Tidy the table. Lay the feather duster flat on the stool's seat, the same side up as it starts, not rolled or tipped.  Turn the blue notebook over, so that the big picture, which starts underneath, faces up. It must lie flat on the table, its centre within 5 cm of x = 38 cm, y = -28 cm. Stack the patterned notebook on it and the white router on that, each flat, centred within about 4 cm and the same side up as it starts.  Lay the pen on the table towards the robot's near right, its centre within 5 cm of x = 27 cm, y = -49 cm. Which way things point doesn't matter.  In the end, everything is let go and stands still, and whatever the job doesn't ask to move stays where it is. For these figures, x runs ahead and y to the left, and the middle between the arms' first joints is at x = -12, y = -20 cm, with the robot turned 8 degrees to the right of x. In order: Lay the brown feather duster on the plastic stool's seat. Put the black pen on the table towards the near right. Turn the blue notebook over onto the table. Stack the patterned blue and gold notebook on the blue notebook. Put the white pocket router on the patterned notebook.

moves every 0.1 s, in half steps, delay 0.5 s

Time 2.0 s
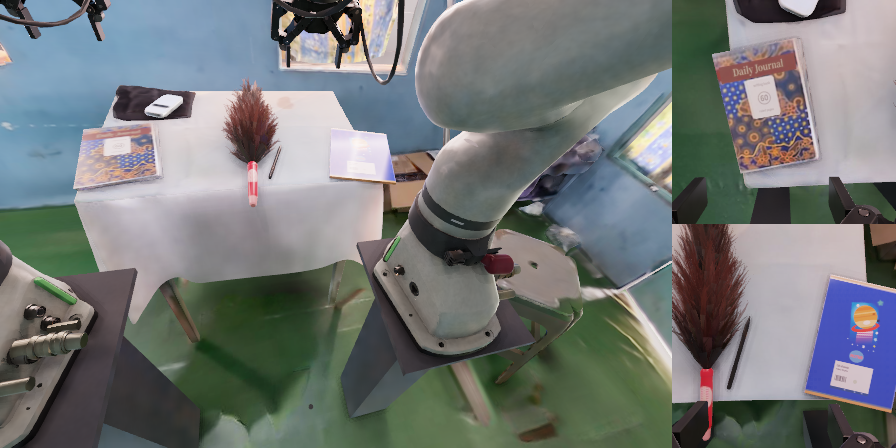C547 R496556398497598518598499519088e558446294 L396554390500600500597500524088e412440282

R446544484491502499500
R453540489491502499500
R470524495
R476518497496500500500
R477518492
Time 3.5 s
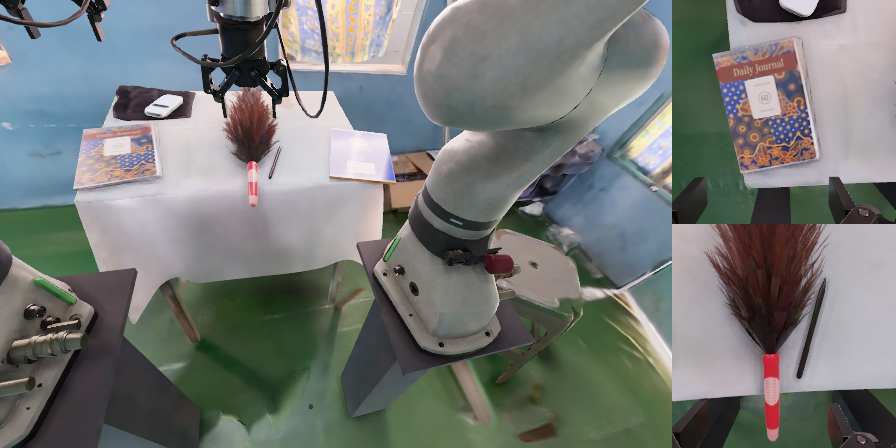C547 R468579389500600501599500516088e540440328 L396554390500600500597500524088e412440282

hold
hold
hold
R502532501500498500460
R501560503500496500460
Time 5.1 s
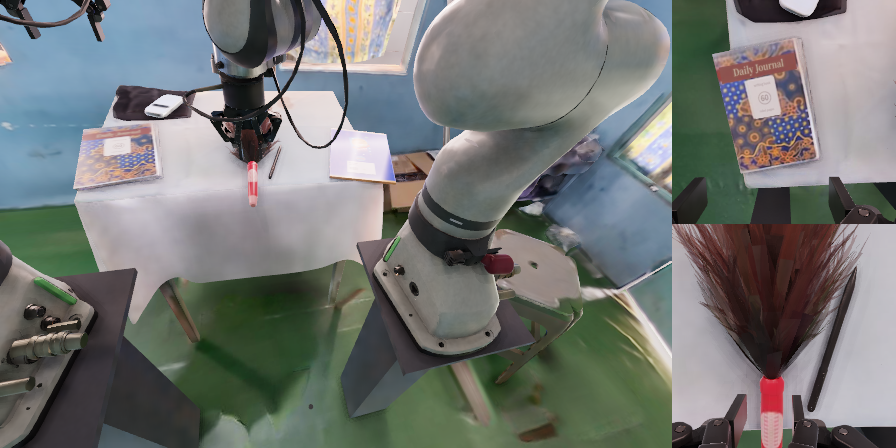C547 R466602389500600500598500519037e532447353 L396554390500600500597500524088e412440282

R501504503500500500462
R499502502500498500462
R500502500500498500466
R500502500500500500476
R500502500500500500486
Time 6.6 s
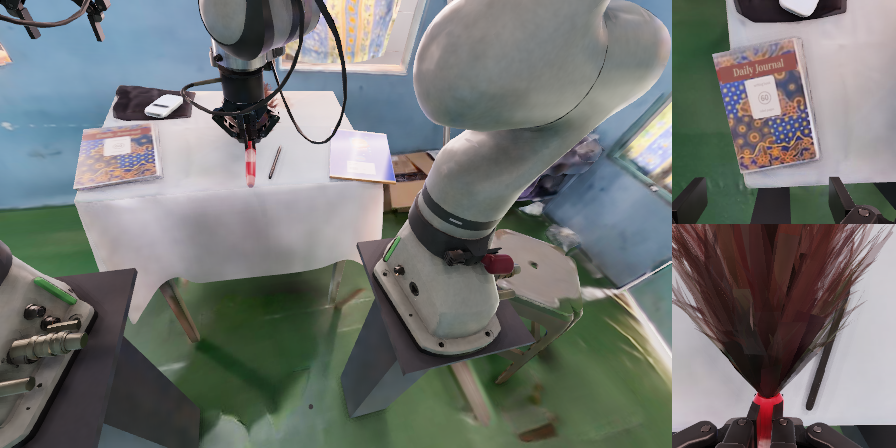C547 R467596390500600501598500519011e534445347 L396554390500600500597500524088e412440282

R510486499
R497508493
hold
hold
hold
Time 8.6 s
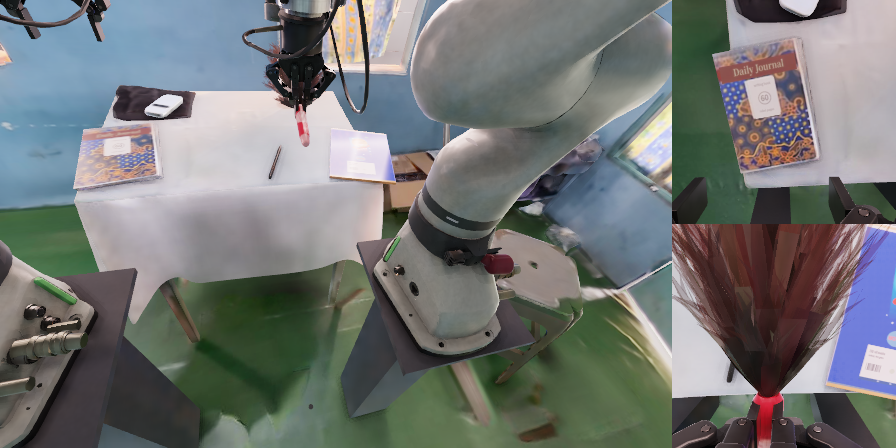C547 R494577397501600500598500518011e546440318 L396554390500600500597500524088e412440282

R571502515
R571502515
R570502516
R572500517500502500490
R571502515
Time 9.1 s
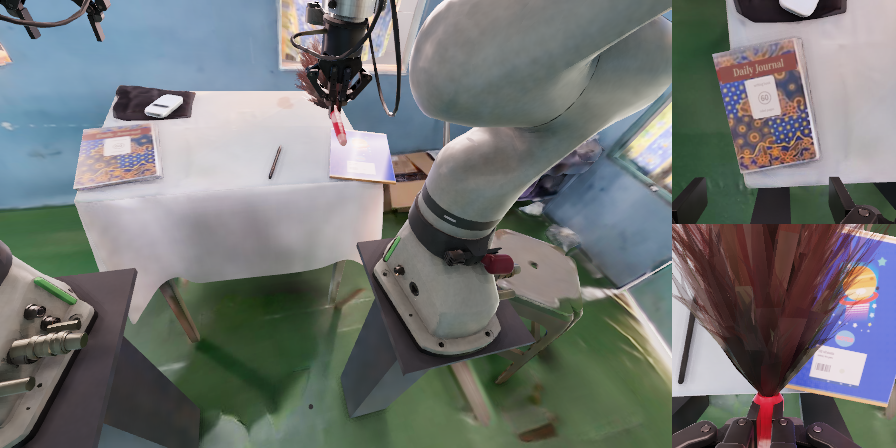C547 R512577401500600499599501516011e549440314 L396554390500600500597500524088e412440282

R571502515
R571502515
R570502516501502498490
R571504515
R571504515
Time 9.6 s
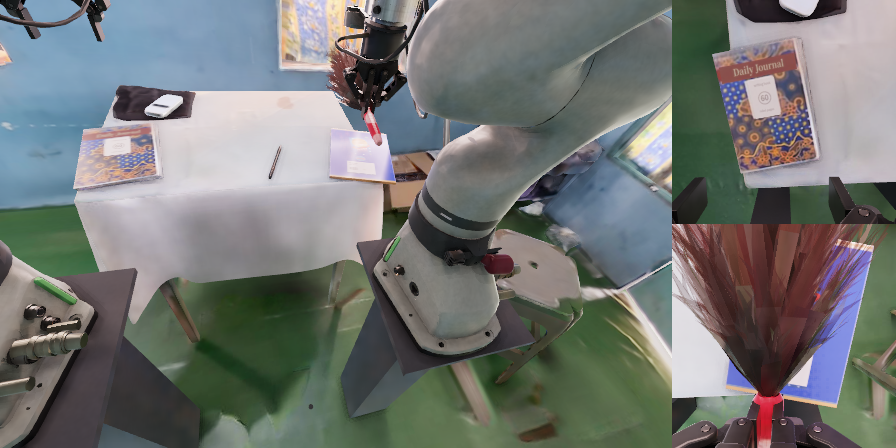C547 R528577404499600500599501515011e550441312 L396554390500600500597500524088e412440282

R570504516
R573504516498500499490
R572508513
R569508511500502500490
R568510508
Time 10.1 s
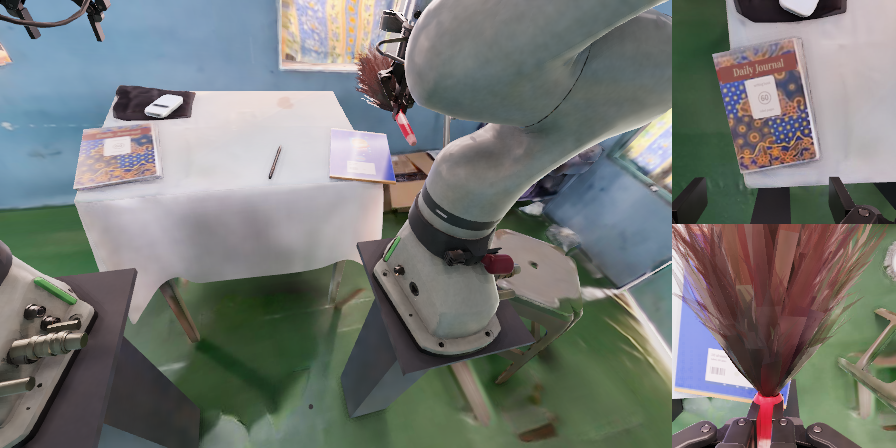C547 R548578408500600500599500513011e551440314 L396554390500600500597500524088e412440282

R572512503
R570514502
R568516501498502499490
R568516498
R568518498
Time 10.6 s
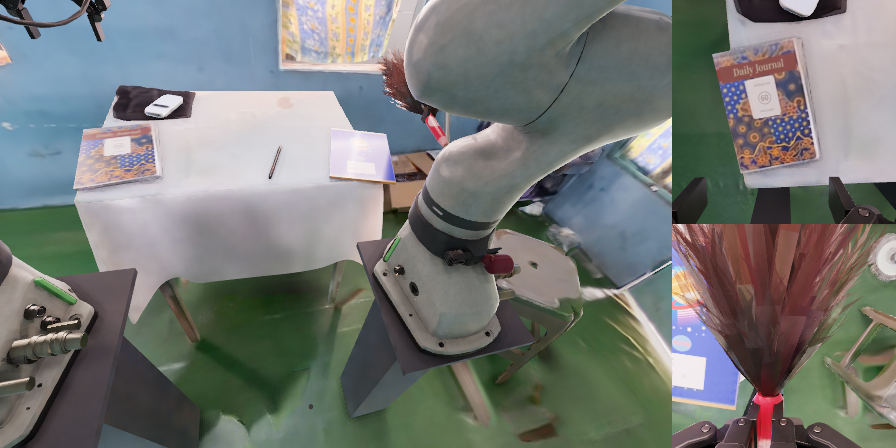C547 R566579410500600500599500512011e553440319 L396554390500600500597500524088e412440282

R568520494
R567522491500502500490
R566522490
R565522487
R564526486
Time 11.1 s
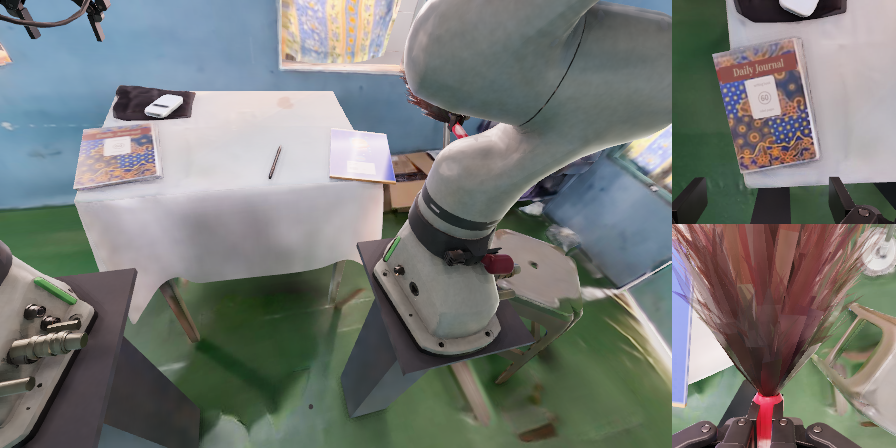C547 R583582410500600499599500510011e556439326 L396554390500600500597500524088e412440282

R566526483501502498490
R564528481
R562528480
R563530479
R565530480500502500490
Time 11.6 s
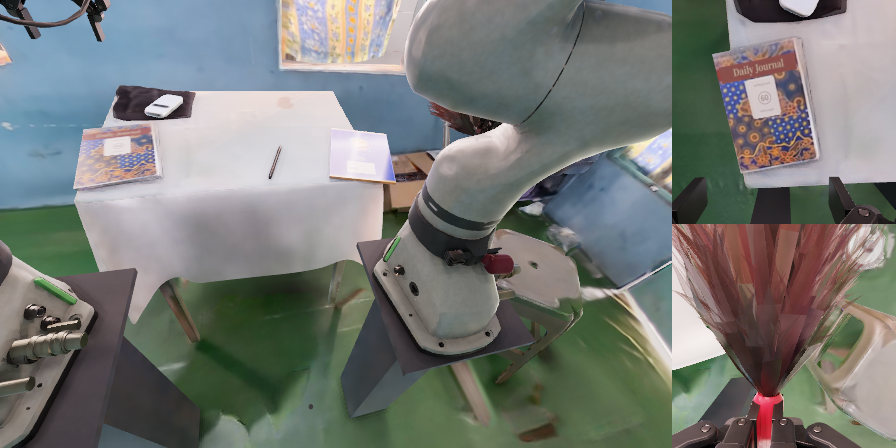C547 R600587407499600500600501509011e561440333 L396554390500600500597500524088e412440282

R562530480
R563530479
R564532477498502499490
R564530477
R563530479
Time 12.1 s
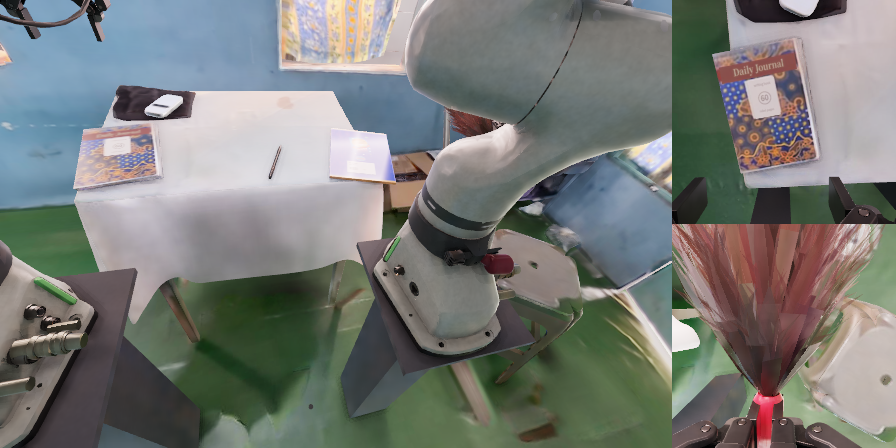C547 R616594401500600500600500508011e566442342 L396554390500600500597500524088e412440282

R565530480
R563530479500502500490
R563532479
R562532478 L528510504500502500500
R560534477 L557518508500506500500
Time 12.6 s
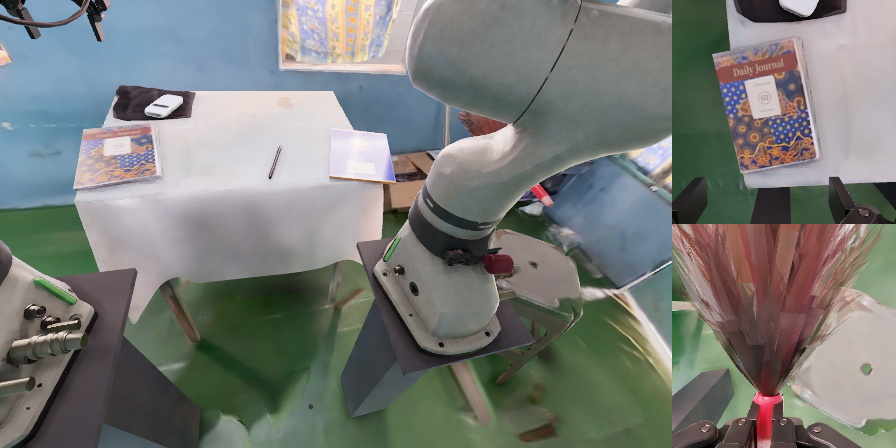C547 R632602395500600499600500506011e574446351 L396554390500600500597500524088e412440282

R557534477500502500490 L573524511500506500500
R554538475 L566522511500506500500
R552540471 L562520511500506500500
R549540472 L566520511500506500500
R545542470 L567520510500506500500
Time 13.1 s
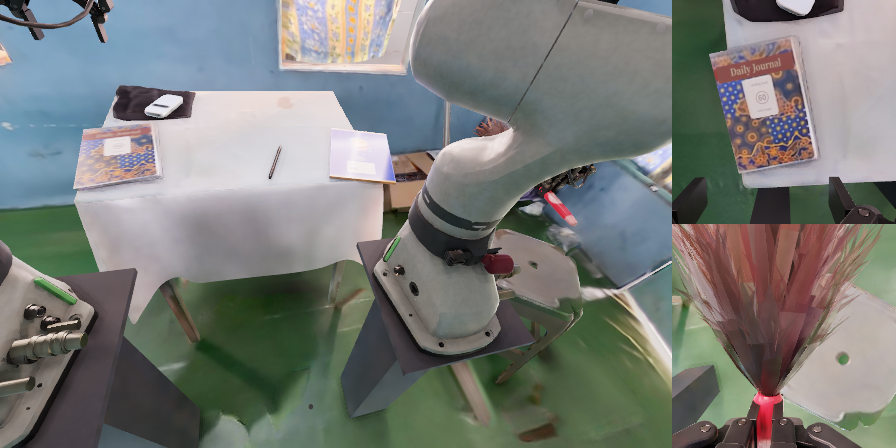C547 R646608389500600500600500505011e582452358 L397555390500600500597500523088e412440282

R544544469 L566522511500506500500
R539548465 L565520510500506500500
R537550464 L566520511500506500500
R533550464500502500490 L565520510501506498500
R531552463 L565520510500506500500
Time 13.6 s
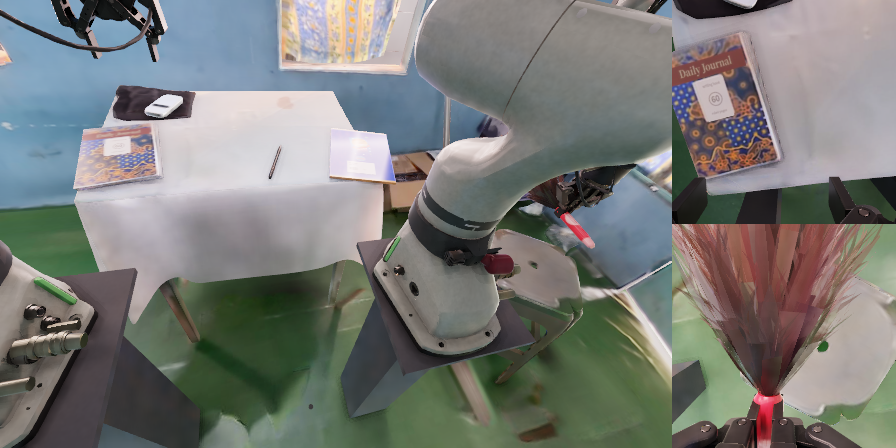C547 R660618381500600499600500504011e595460361 L417561393499600500599501516088e413439288

R530554460 L563522509500506500500
R527554461 L563520512
R526554460 L563520512500506500500
R526556460 L565520510500508500500
R526558462 L566520511502506501500
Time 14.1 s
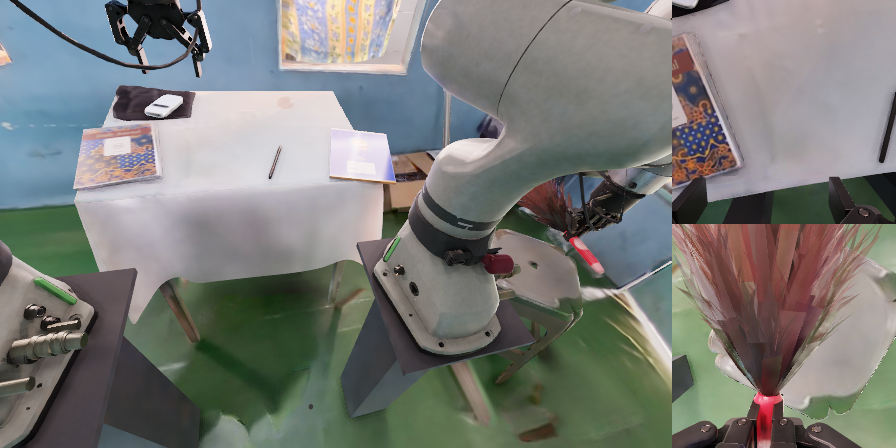C547 R669630371500600499600500503011e606469360 L434566396500600500600500510088e414440296

R524558463 L563520512502506501500
R518562471 L563522512500506500500
R514566483 L563520512500506500500
R510564488 L559520512
R508542491 L538510508501502503500
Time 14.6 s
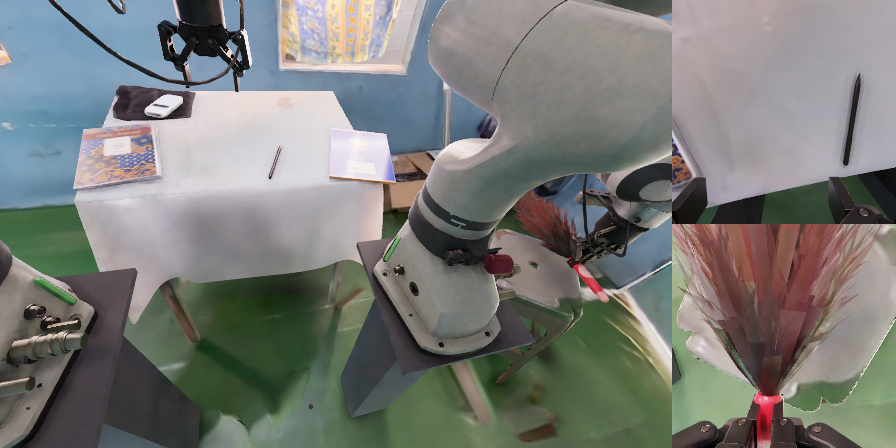C547 R676643360500600499600500502011e617480357 L451572398500600500600500504088e415441305

R505532496 L526508507499504502500
R502530501 L525508506
R500538500 L531510503500504500500
R502534497 L524508503
R503524499 L516504505
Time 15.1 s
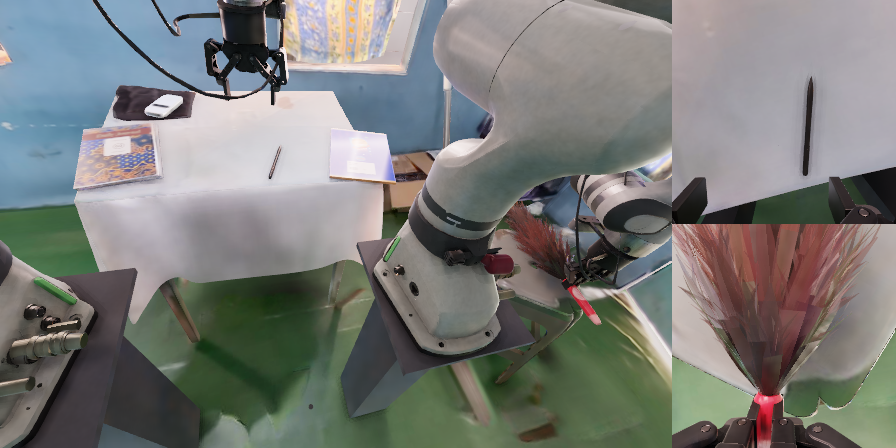C547 R679658354500600499600500502011e625493353 L467577400500600500600500499088e417444316

R503520499 L514504504
R501520498 L515504502500502500500
R499522497 L515504502
R499520497 L512504503
R500520500 L512504503
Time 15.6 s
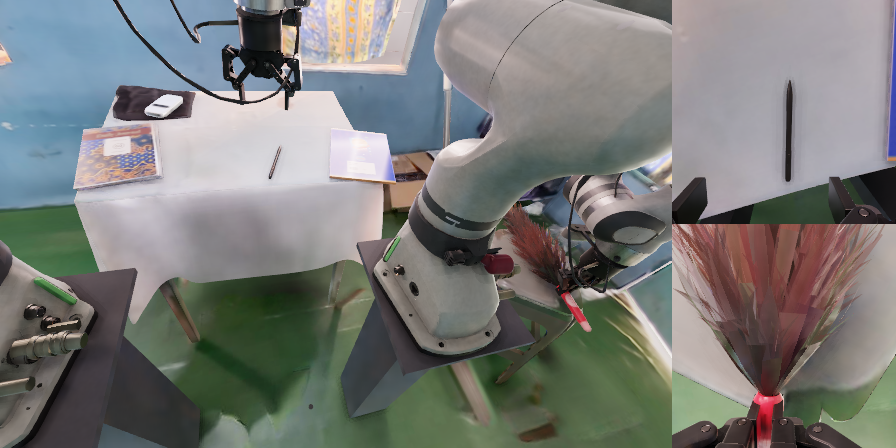C547 R679665354500600500600500502011e627500353 L473579401500600500600500496088e419446321

R500512500 L506502502
R500508500
R499504497
R499504497
R499504497
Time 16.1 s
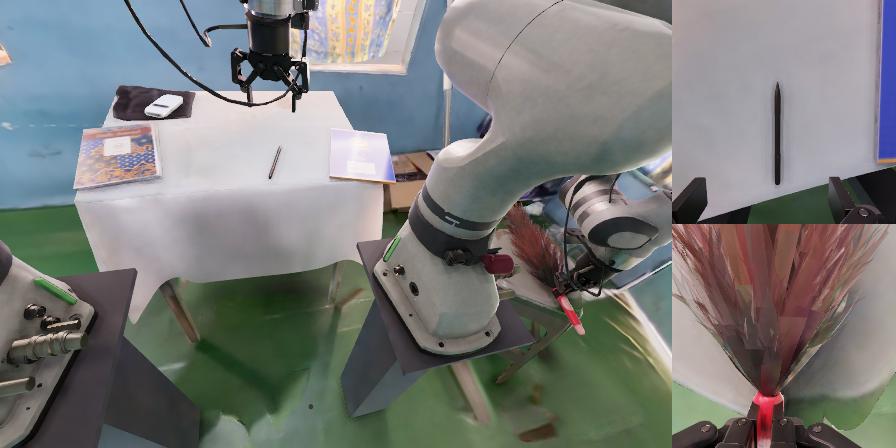C547 R679669354500600500600500502011e628503353 L477580402500600499600500495088e419447323

R501504498
hold
hold
R500500500500500500534
R500498500500500500534
R500494500500500500533
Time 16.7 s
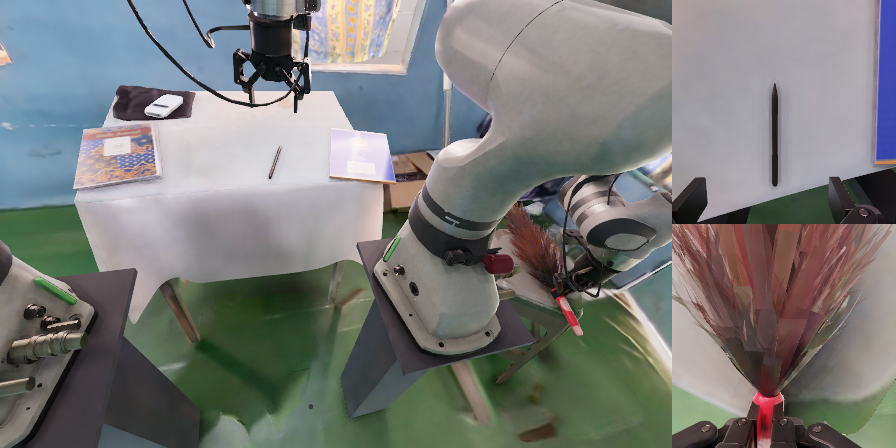C547 R679670354500600500600500503011e629504353 L478580402500600500600500495088e420447324

R500488500500500500523
R498442499500500500513
R497398498
R492370505
R486378510
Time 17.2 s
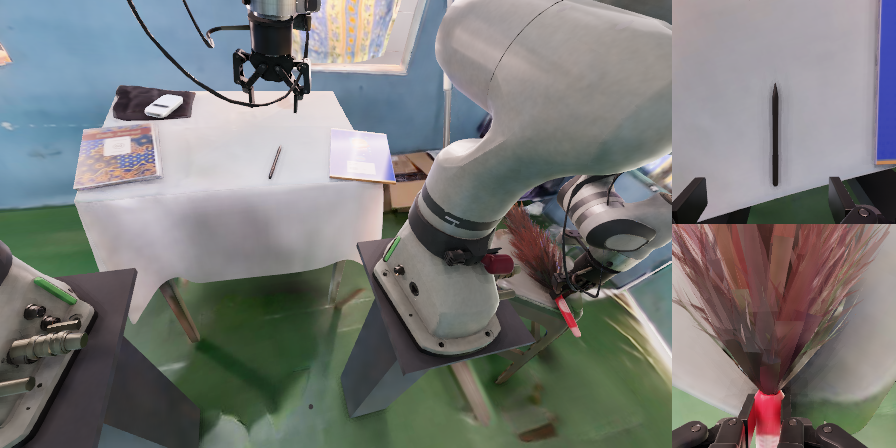C547 R679670354500600500600500503026e628503352 L478580402500600500600500495088e420447324

R481398523
R474404533
R468402551
R465404556
R462408559
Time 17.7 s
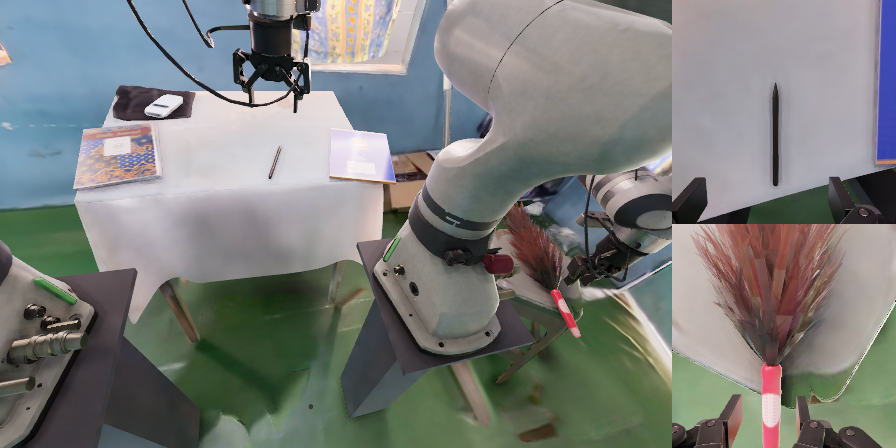C547 R680650355500600500600500503044e622487352 L478580402500600500600500495088e420447323

R463410557
R463408557
R463406557
R477444533
R488484507
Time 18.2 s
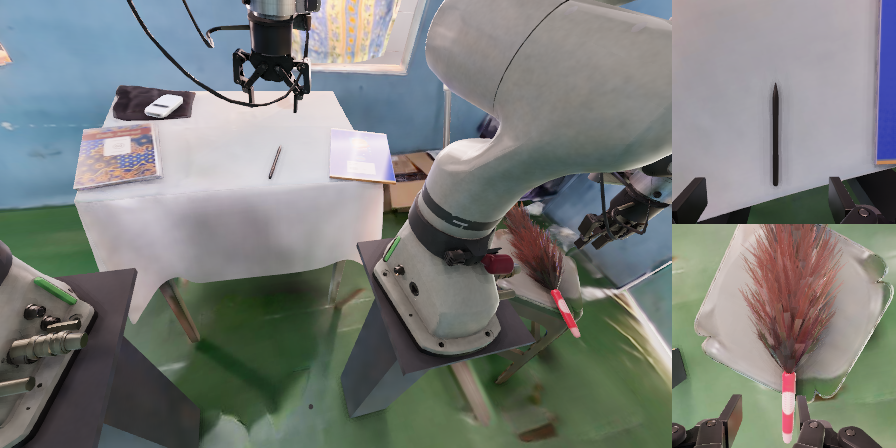C547 R674625366500600500600500503044e607467355 L478580402500600500600500495088e420447323

R500512488
R502506497
R498496506
R496498502
hold
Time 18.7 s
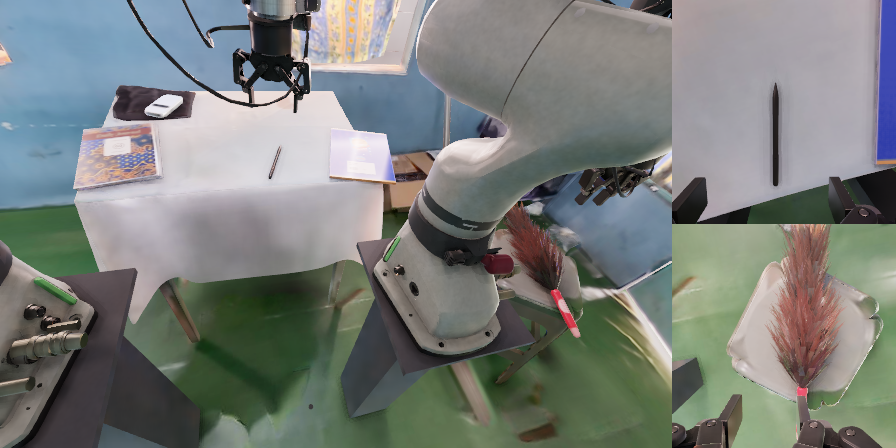C547 R667605379500600500600500503044e591454354 L478580402500600500600500495088e420447323

hold
hold
hold
R471496512501500510515 L500526500500502500460
R444494524501500517515 L500554500500502500460
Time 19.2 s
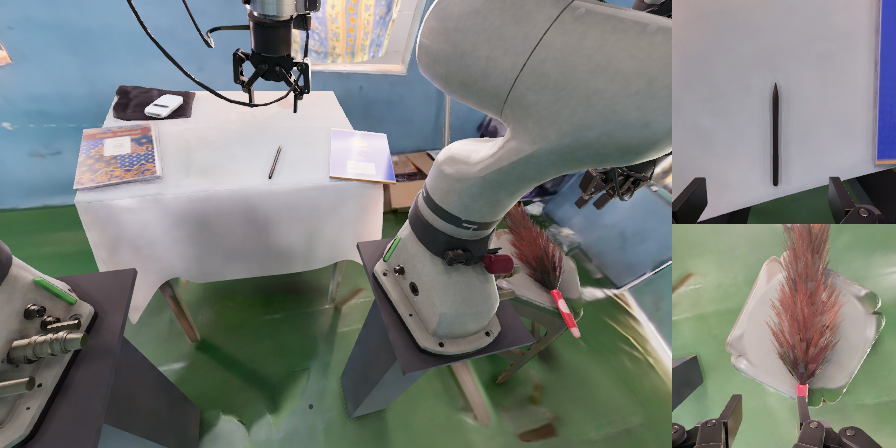C547 R667606378500600499600500503044e592455355 L478580402500600500600500495088e420447323

R436490530500500519513 L501568503500502500460
R441492526500500519500 L501566506501500498463
R436496523499502521500 L501558506502500501473
R442494525500502519500 L503556502502500501484
R441492526499500516500 L503562502500500500494
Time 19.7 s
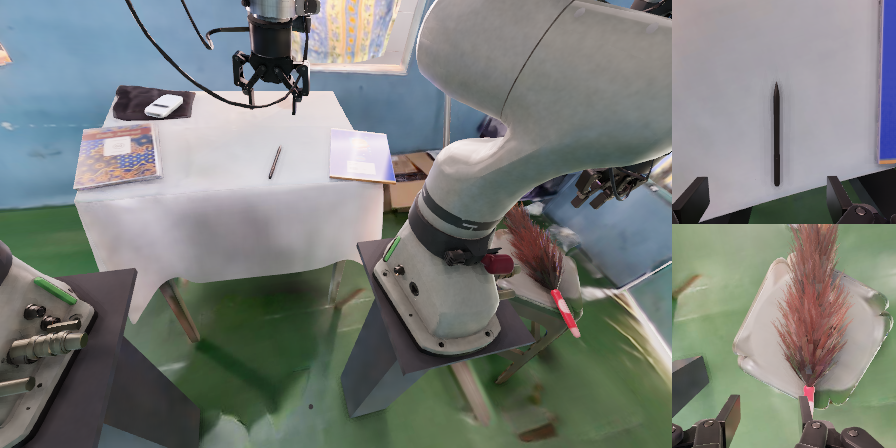C547 R663606380496600500600504503052e591454355 L477583401500600500600500495080e420448325

R437492528500500519500 L501562506
R439494525500502519500 L501560506
R441494526500502519500 L505542503
R439492525500502519500 L504520505
R440492528500502519500 L500510504
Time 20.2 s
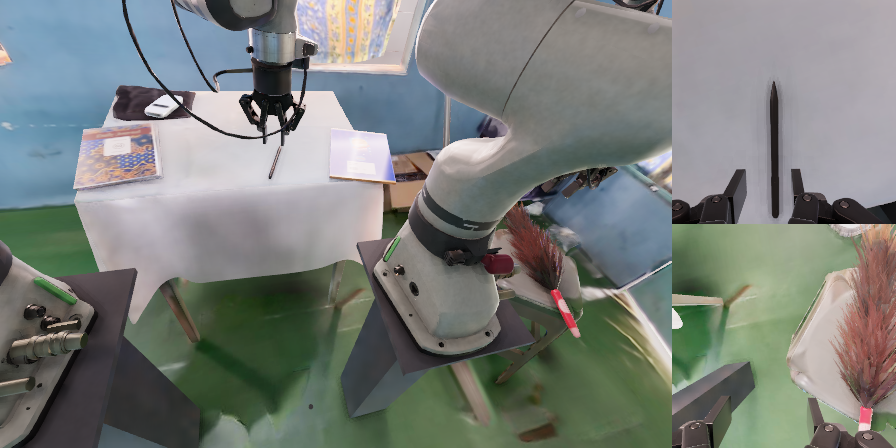C547 R647604387479598500598521503060e588453354 L477599401499600499600501494037e422454335

R442492527500502519500 L501510503
R441494526499500521500 L503510502
R442494527498500518500 L503506502
R442496527498502518500 L502502504501500498462
R438494527500502519500 L503504502501500498462
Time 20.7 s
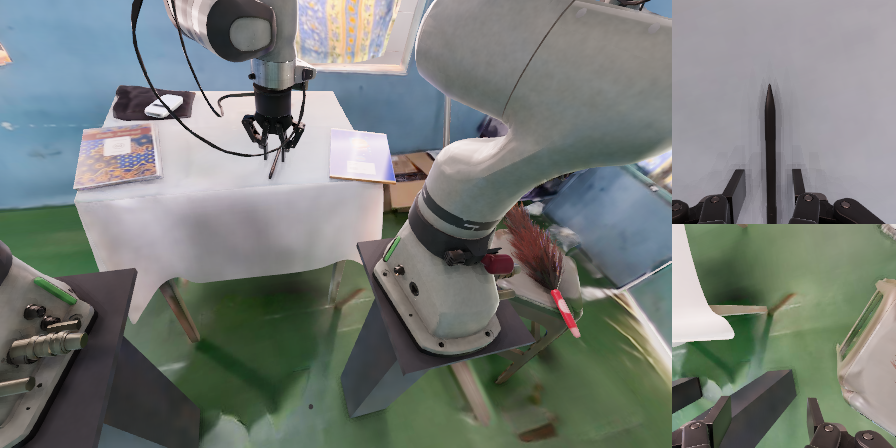C547 R630603394462593500593538502060e586452355 L477609401499600499600501494038e424460342

R442494525500500519500 L502504501500500500465
R442496527500500519500 L500504500500500500475
R440494528499502521500 L501502503500500500485
R443496526498502518500 L502500501500500500492
R442494527498500518500 L502502501500500500492
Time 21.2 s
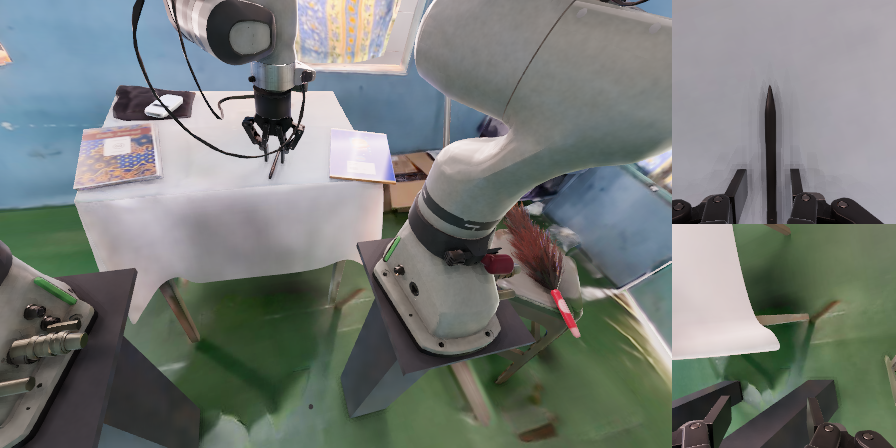C547 R614601400447585500585553501060e586453357 L477610402500600500600500494030e424460342

R438492530499500521500 L500502500500500500492
R442494527500500519500
R445498527498502518500 L497472498
R440494528500502519500 L490442496
R440494528500500519500 L488424492
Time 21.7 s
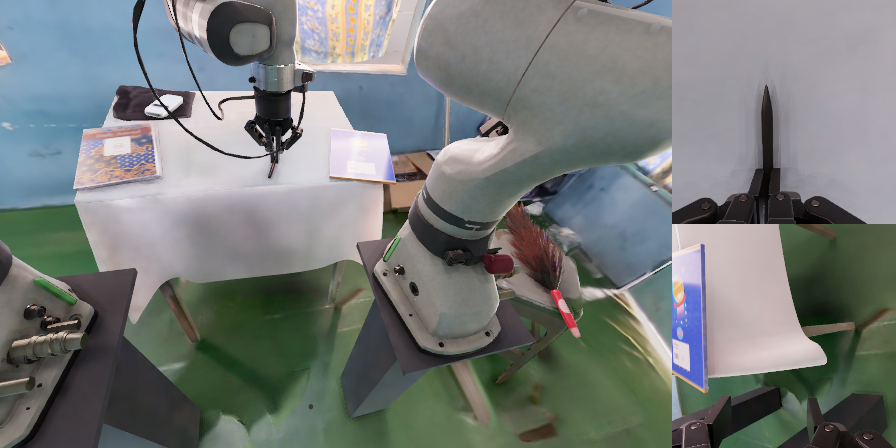C547 R598599407433575500575567501060e586454360 L477611402500600500600500494008e424460342

R442496527500500519500 L469438482
R440494528499500521500 L454460475
R442496527498500518500 L445468475
R442496527498500518500 L447460476
R440492528500502519500 L449460472
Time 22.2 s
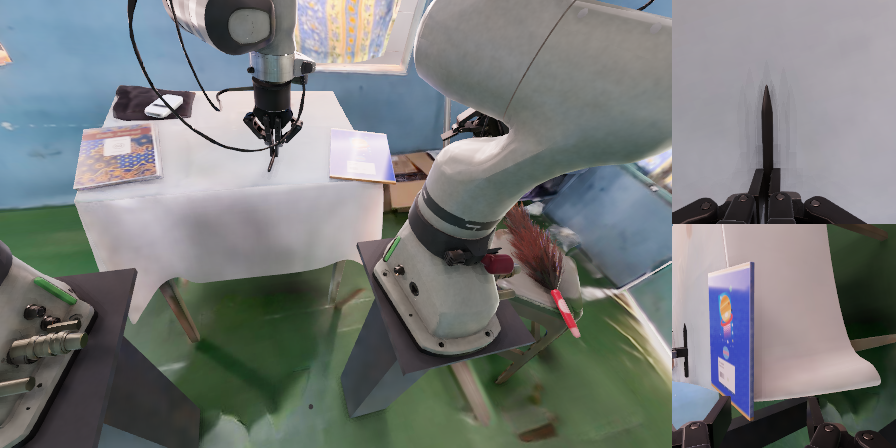C547 R581597414422562500562578500060e587457364 L476604402500600500600500495008e423457339

R442494527500502519500 L446464473
R471498515499500509500 L445462475
R494500506 L446462473
R507498500 L446462473
R502500497 L446464473
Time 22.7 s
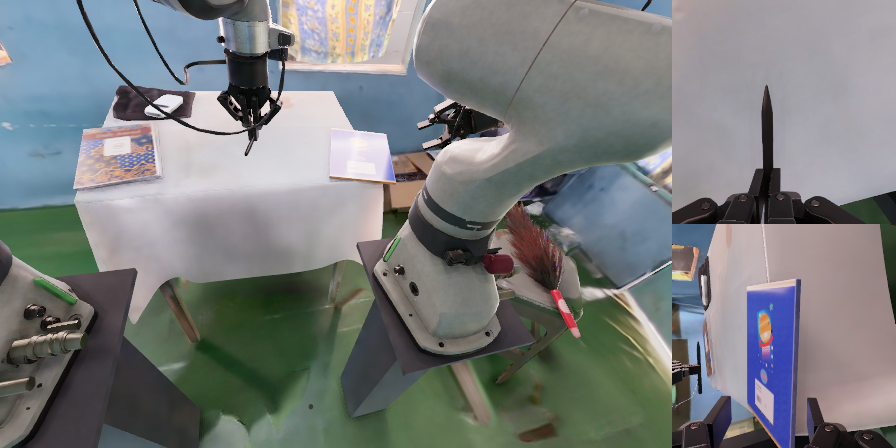C547 R565595421412548500548588500060e588461369 L465593397500600500600500495008e418448326

L448466474
L448468477
L467478484
L478484486
L480486487
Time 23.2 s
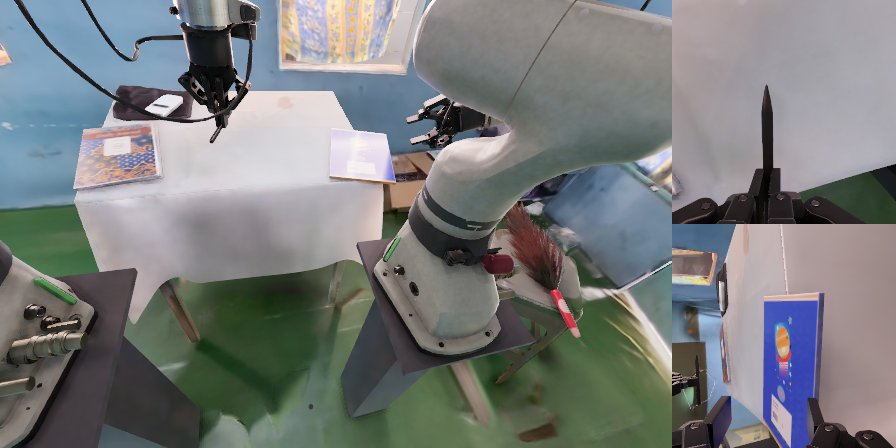C547 R560595424410543501543590500060e589463371 L451584392500600500600500495008e416442310

L471482486
L477484488
L485490490
L487492491
L487490491
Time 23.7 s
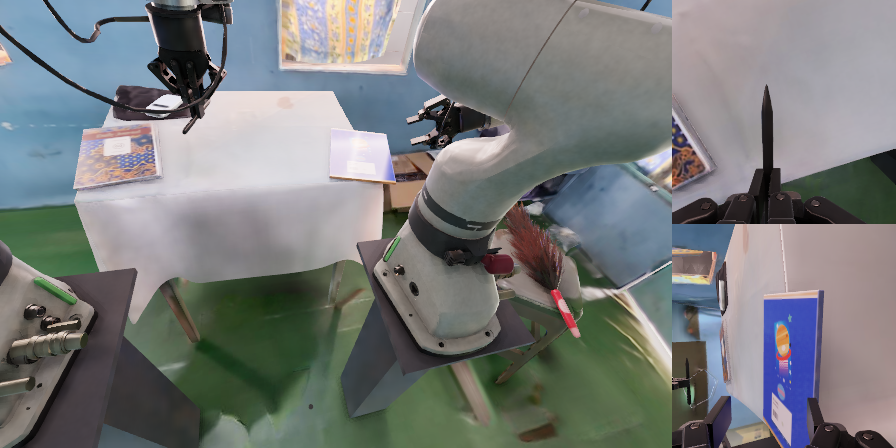C547 R560595423410543501543590500060e589463371 L443579388500600500600500494008e415440299

L487490491
L488490490
L489494491
L494496494
L498498496
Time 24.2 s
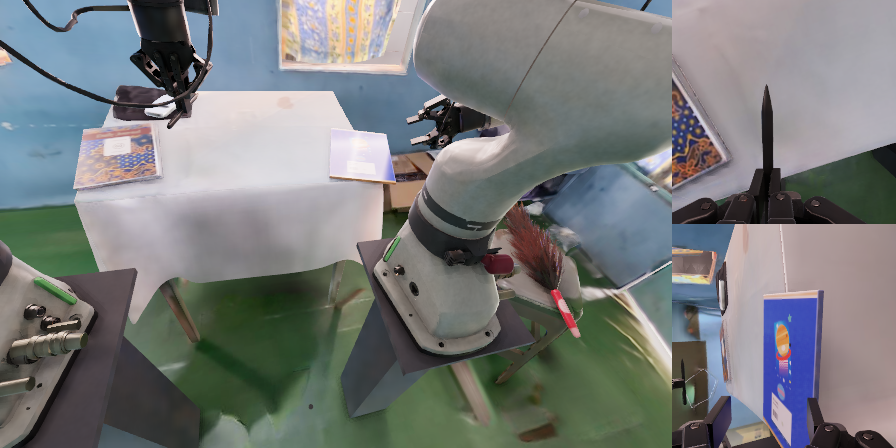C547 R560595423410543500543590500060e589463371 L437575386500600500600500495008e415440293

hold
hold
R483522501
R465546504
R462550504
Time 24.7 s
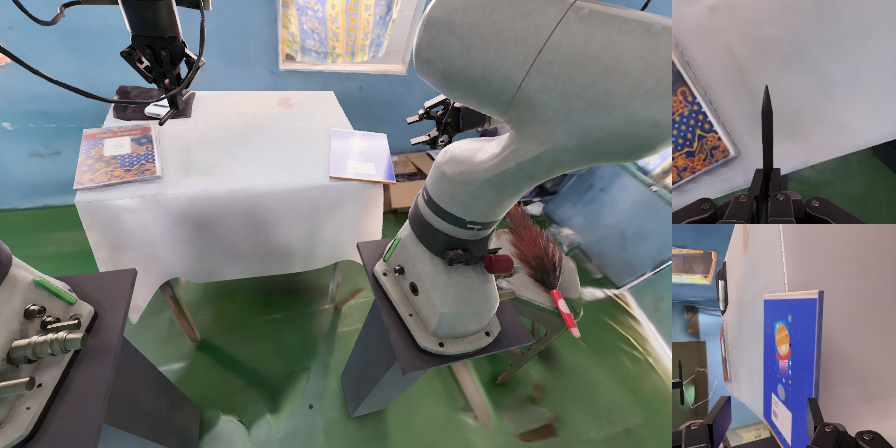C547 R560595423410543500543590500060e589464372 L435574385500600500600500495008e415440290

R460548503
R465544504
R466542502
R474534500
R488516504
R495506504
R494508501
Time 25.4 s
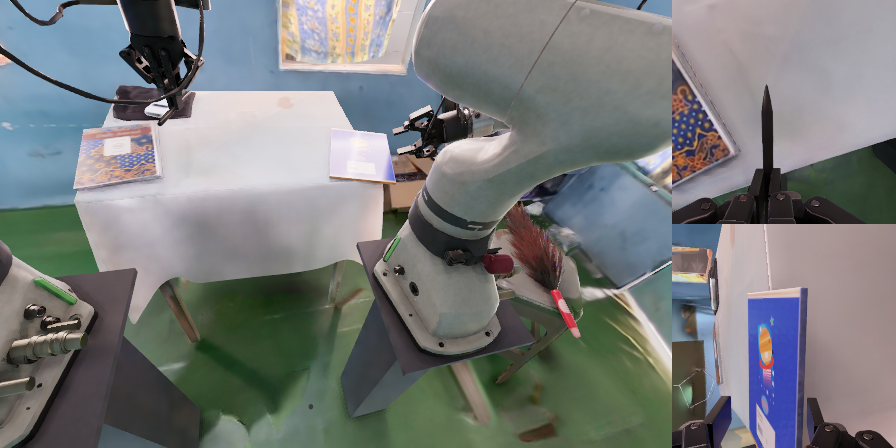C547 R552604424409542500542591499060e590468376 L435573385500600500600500494008e415440290

R497504501500500500460
R499502502500502500460
R499502502500502500460
R497502501500500500460
R498502499500500500463
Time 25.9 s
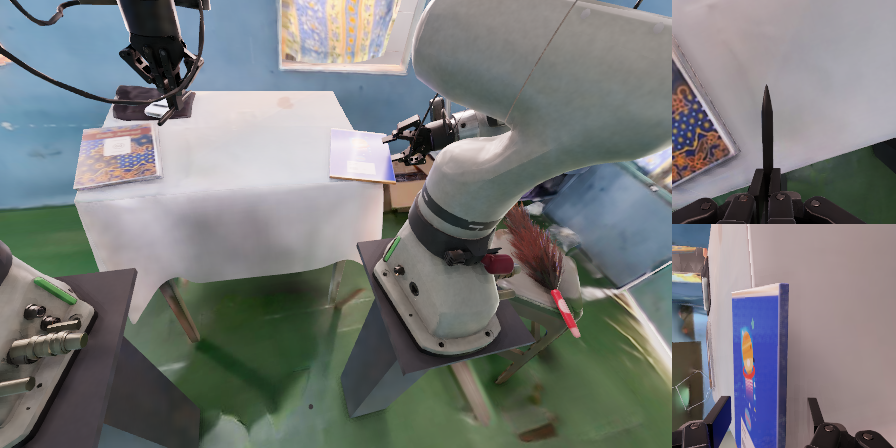C547 R547610424409542500542591499060e591472380 L435573385500600500600500494008e415440290

R498502499500500500474
R500490500500500500484
R500482500500500500484
R500472500500500500485
R498472499
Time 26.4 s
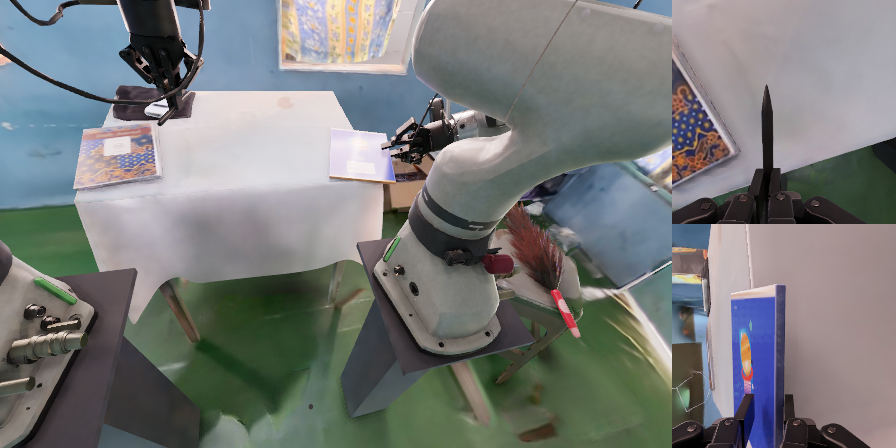C547 R547611424409542500542591499021e591472380 L435573385500600500600500494008e415440290

R489450498
R479426499
R466414502491504499490
R459426505482508498490
R451442507476512501491
